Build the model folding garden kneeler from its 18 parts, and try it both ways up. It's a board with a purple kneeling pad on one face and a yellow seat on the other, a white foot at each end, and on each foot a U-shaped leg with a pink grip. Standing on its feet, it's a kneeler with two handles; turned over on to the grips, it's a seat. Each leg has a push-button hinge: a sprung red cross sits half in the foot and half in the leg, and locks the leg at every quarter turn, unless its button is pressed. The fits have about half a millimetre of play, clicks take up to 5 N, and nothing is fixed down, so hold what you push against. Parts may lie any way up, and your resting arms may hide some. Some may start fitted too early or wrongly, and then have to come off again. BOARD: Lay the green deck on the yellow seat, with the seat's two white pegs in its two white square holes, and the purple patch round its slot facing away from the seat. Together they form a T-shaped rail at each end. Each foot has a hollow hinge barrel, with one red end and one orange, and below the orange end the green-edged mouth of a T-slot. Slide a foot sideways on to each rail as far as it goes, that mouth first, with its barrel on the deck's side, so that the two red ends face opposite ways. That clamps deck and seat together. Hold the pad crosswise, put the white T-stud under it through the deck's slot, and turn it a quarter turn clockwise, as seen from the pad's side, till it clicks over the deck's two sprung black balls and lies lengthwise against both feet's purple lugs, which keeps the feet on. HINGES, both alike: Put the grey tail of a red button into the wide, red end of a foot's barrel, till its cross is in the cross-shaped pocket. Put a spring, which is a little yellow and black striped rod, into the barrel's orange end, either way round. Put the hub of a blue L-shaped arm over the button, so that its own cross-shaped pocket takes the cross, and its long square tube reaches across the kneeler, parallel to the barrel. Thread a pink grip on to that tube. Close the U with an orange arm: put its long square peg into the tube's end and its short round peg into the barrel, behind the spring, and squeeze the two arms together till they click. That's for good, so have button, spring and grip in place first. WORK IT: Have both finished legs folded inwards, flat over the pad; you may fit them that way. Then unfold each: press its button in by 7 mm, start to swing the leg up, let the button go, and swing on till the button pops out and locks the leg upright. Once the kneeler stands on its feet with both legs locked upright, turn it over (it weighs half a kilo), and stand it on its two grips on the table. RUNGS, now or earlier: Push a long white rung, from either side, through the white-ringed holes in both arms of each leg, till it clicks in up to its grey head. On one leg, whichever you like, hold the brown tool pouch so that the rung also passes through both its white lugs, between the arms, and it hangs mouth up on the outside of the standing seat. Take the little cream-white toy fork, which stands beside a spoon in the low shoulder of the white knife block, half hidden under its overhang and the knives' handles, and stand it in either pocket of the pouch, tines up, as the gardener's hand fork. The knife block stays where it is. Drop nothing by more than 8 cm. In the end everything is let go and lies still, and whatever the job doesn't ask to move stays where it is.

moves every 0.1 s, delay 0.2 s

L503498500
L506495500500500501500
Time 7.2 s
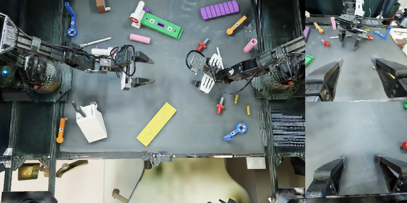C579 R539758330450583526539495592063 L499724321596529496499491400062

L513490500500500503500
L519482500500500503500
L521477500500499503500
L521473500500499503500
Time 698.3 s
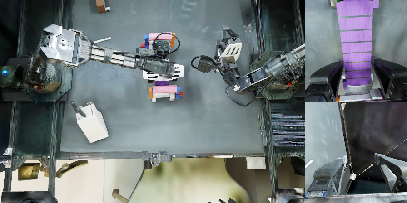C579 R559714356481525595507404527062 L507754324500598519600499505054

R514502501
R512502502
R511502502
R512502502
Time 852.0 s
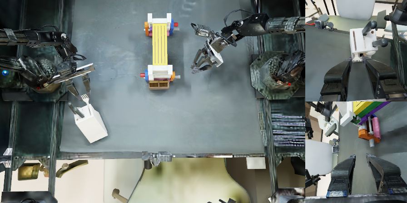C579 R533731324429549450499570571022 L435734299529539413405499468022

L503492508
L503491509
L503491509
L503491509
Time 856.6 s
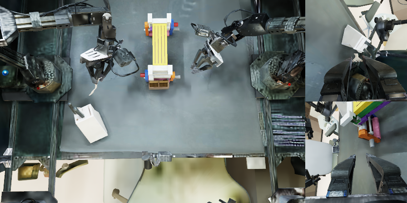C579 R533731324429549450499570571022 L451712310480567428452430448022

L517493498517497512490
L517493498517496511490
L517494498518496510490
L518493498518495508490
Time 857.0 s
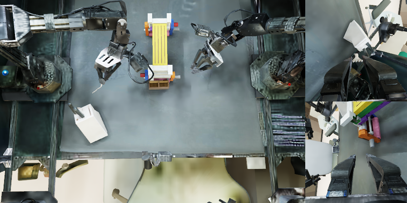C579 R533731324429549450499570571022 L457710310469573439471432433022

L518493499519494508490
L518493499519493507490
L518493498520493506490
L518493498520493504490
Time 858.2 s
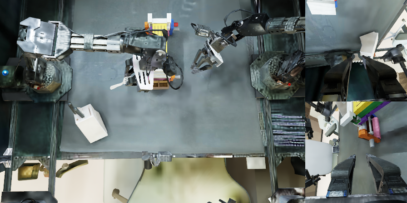C579 R533731324429549450499570571022 L476708309455588482518489402022

L518492499520490495490
L518492499520489494490
L517491499520489492490
L517491499520489491490
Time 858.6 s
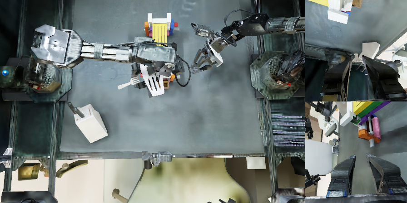C579 R533731324429549450499570571022 L483709308456590497532512406022

L517491499519488490490
L517492499519488489490
L516491499518488488490
L516491499518488487490
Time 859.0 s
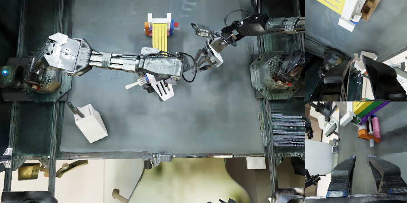C579 R533731324429549450499570571022 L489710308460591511547531417022

L516491499517487487490
L516490499517487485490
L515490500517487485490
L514490500516488484490
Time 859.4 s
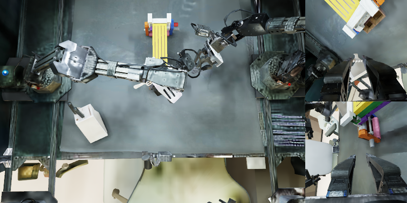C579 R533731324429549450499570571022 L494711308466591524562541434022

L515491499515488483490
L514490500514487482490
L514491499514487481490
L514490500513488480490
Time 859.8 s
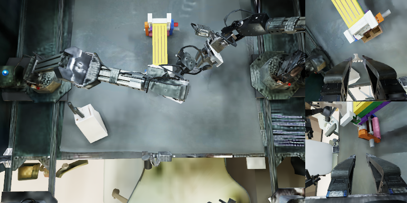C579 R533731324429549450499570571022 L499712308473589536577543453022

L513491499513488480490
L511492499512489480490
L510491500511489480490
L509489500510489479490
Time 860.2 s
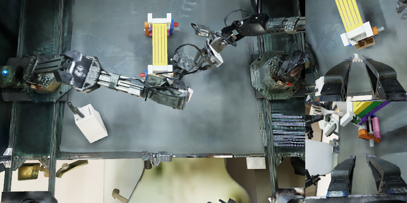C579 R533731324429549450499570571022 L504714308482587546591533474022

L509484501509488478490
L508484502508489478490
L507486502508491478490
L505489502505495483490
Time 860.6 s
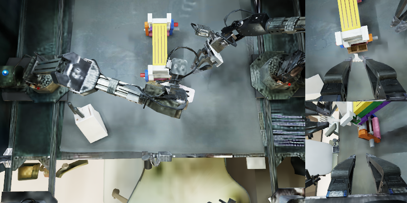C579 R533731324429549450499570571022 L507718308490583555598517493022

L503489502503498489490
L501489503502500492490
L501487503502501493490
L501486503501501493490
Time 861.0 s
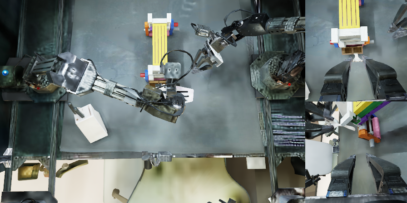C579 R533731324429549450499570571022 L509722308495581559600505501022

L501485502501501493490
L501485503501501494490
L501487503501501495490
L501486503501501495490
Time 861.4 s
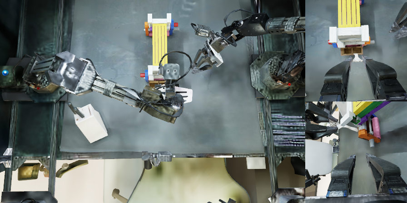C579 R533731324429549450499570571022 L509725308496581559600504501022

L501485503501501495490
L501485504501500495490
L502485503501500496490
L502485503501501496490
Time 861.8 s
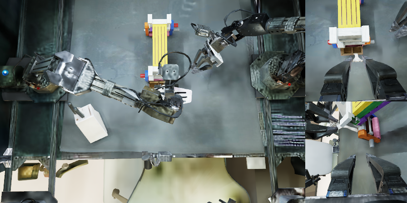C579 R533731324429549450499570571022 L509725308497581559600503501022

L502485503501501496490
L502486503501501496490
L500487502501500497490
L500491501
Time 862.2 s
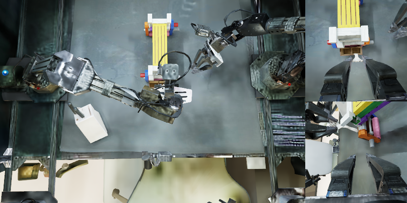C579 R533731324429549450499570571022 L509724308499580560600501501022

L500496500
hold
hold
hold
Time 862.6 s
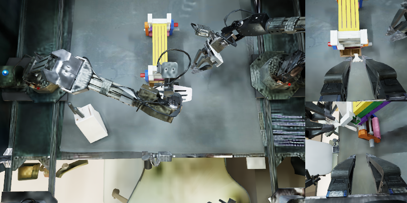C579 R533731324429549450499570571022 L509722309500580560600499501022

L500500500
L500501501
L500503502
L500504503
L499506503
L499508504
L500509503
L500509504
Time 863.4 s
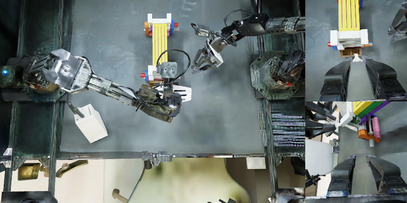C579 R533731324429549450499570571022 L509723309500580560600499501022

L500509504
L500509504
L500509504
L500509503
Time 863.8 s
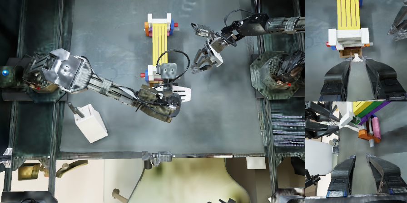C579 R533731324429549450499570571022 L509725310501580561600499500022

L500510503
L500511503
L499511504
L499511503
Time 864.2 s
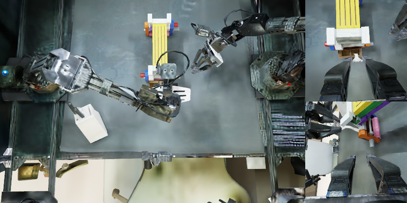C579 R533731324429549450499570571022 L509727310501580561600498500022

L499512504
L500511503
L499512503
L499513503
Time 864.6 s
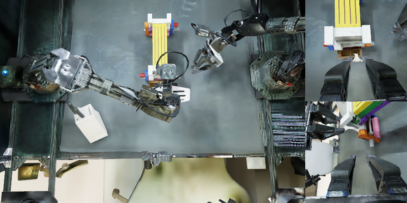C579 R533731324429549450499570571022 L509730311501580560600498500022

L499513503
L499513504
L499514503
L499514504
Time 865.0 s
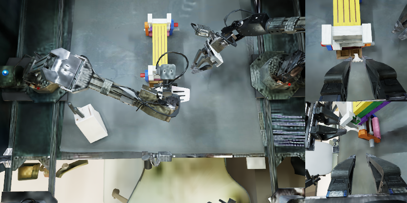C579 R533731324429549450499570571022 L509732311502580560600498500022

L499515503
L499516504
L499516503
L498516504
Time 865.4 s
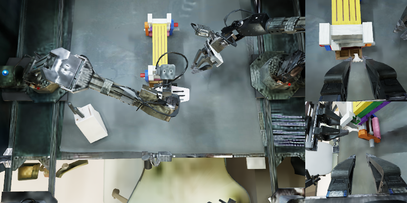C579 R533731324429549450499570571022 L509733311502580560600497500022

L498515503
L498513503
L498513503
L498512503
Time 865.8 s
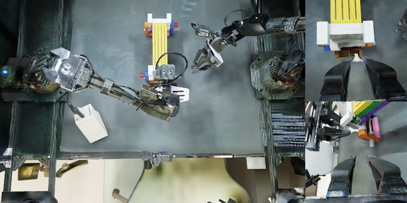C579 R533731324429549450499570571022 L509735312503580560600497500022

L498512503
L498511502
L499511503
L499509502
L499506502
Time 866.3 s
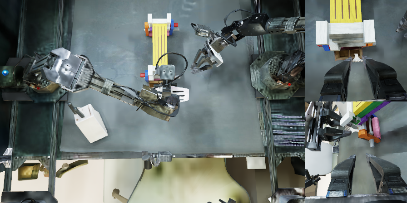C579 R533731324429549450499570571022 L509736312502580560600497500022

L499503500
hold
hold
hold
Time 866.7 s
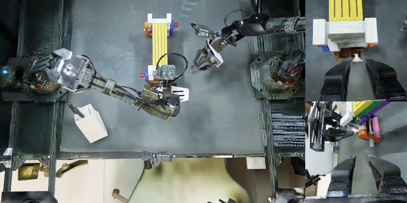C579 R533731324429549450499570571022 L509738312501580560600499501022

hold
hold
L500500500499500500514
L500500499500500500513
L500500501500500500511
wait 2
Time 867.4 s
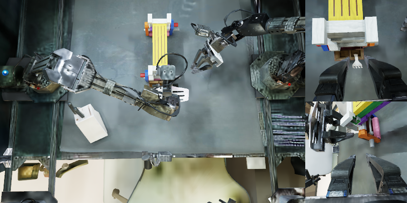C579 R533731324429549450499570571022 L509738312500580560600499501033

hold
L500496497
L501493495
L501486491
L502481485
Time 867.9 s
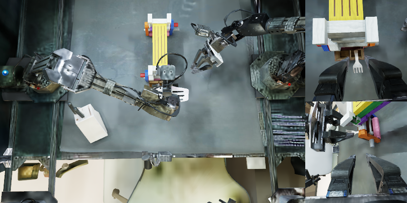C579 R533731324429549450499570571022 L509738312500580560600499501033

L501477480
L501475477
L500475478
L501476480
